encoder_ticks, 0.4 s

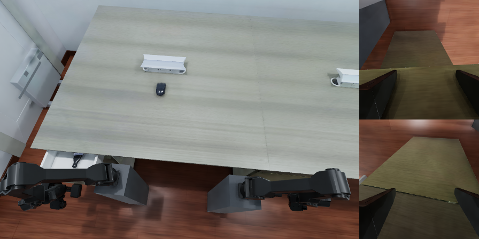R joints -92 122 32 13 -24 88, 63 -580 -122, 40 -21 -89, 0 97 -23, 86. L joints 113 129 47 -14 24 -66, -35 575 -135, 40 7 -91, 0 100 7, 86. Camera -140 -9 925, 46 3 -89, 9 -100 1
1003,3435,2410,2193,1772,3049,86,3330,3515,2585,1890,2316,1301,86

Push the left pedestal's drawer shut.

1003,3435,2410,2193,1772,3049,86,3119,3474,2432,2161,2323,1080,86
